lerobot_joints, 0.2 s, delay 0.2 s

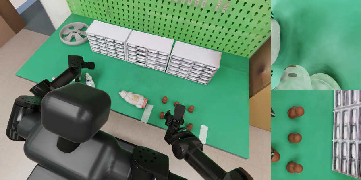R joints -45 -88 91 -135 -85 -3 -45, 393 -299 149, 77 3 -64, 3 -100 0, 55. L joints -31 36 -31 -61 -57 42 -90, 450 480 17, -15 20 -97, -81 -59 1, 80. Camera -16 -218 1040, 46 20 -87, 39 -92 0
{"right_j1.pos": -45.3, "right_j2.pos": -87.7, "right_j3.pos": 90.9, "right_j4.pos": -134.5, "right_j5.pos": -84.8, "right_j6.pos": -3.4, "right_j7.pos": -45.4, "right_grip.pos": 51, "left_j1.pos": -31.4, "left_j2.pos": 35.7, "left_j3.pos": -31.4, "left_j4.pos": -60.8, "left_j5.pos": -56.9, "left_j6.pos": 42.1, "left_j7.pos": -90.0, "left_grip.pos": 74}

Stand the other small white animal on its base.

{"right_j1.pos": -45.3, "right_j2.pos": -87.7, "right_j3.pos": 90.9, "right_j4.pos": -134.5, "right_j5.pos": -84.8, "right_j6.pos": -3.4, "right_j7.pos": -45.4, "right_grip.pos": 52, "left_j1.pos": -31.4, "left_j2.pos": 35.9, "left_j3.pos": -31.5, "left_j4.pos": -60.9, "left_j5.pos": -57.0, "left_j6.pos": 42.2, "left_j7.pos": -89.9, "left_grip.pos": 94}
